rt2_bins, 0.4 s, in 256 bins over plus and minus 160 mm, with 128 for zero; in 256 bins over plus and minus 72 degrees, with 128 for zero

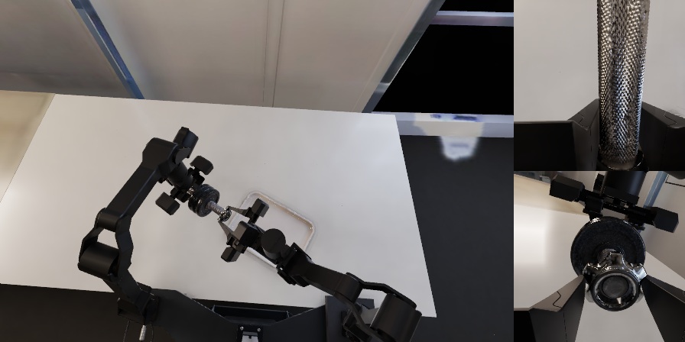R 254 83 177, 53 83 -17, 83 -47 29, 42. L 327 198 143, -6 -12 -99, 85 -52 1, 18. Camera 58 -8 914, 43 2 -90, 7 -100 1

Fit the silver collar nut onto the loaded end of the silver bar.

0 129 129 129 170 195 129 255 128 128 128 128 128 128 255
